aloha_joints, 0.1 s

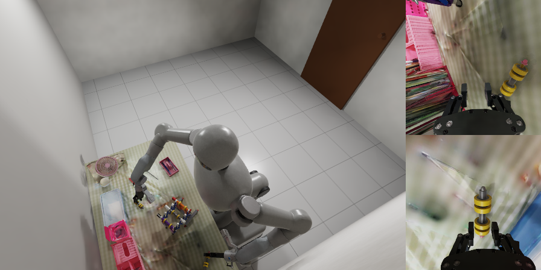R joints 61 46 -101 -69 -9 0 36, 482 -289 57, 27 14 -95, 85 43 31, 28. L joints 65 29 -16 -116 66 -28 -6, 193 250 126, 64 -46 -62, -62 18 -77, 28. Camera 327 463 1615, -26 -56 -79, -90 43 0
[1.134, 0.509, -0.272, -2.033, 1.152, -0.496, -0.105, 0.40, 1.069, 0.804, -1.767, -1.197, -0.164, -0.008, 0.624, 0.40]

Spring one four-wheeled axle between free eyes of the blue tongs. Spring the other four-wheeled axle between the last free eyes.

[1.154, 0.520, -0.268, -2.093, 1.263, -0.421, -0.184, 0.40, 1.069, 0.804, -1.767, -1.197, -0.164, -0.008, 0.624, 0.40]
